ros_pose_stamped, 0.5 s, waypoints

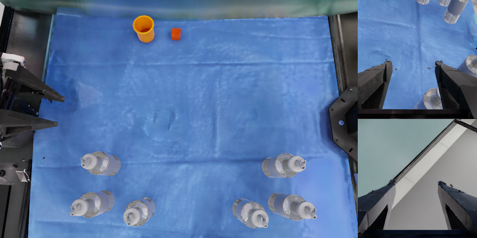R 104 -293 437, 56 72 41, -79 62 -2, 42. L -27 235 273, -9 -88 -46, -98 0 19, 42. Camera -142 5 680, 24 4 -97, 1 -100 -4
right_pose: {position: {x: 0.1043, y: -0.2926, z: 0.4366}, orientation: {x: -0.244, y: 0.485, z: 0.363, w: 0.757}}
right_gripper: {position: 0.0418}
left_pose: {position: {x: -0.0267, y: 0.2353, z: 0.2728}, orientation: {x: 0.637, y: -0.569, z: 0.305, w: 0.422}}
left_gripper: {position: 0.0422}

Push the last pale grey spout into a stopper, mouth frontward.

right_pose: {position: {x: 0.1094, y: -0.2930, z: 0.4542}, orientation: {x: -0.240, y: 0.476, z: 0.336, w: 0.777}}
right_gripper: {position: 0.0440}
left_pose: {position: {x: -0.0275, y: 0.2354, z: 0.2727}, orientation: {x: 0.637, y: -0.569, z: 0.305, w: 0.422}}
left_gripper: {position: 0.0439}
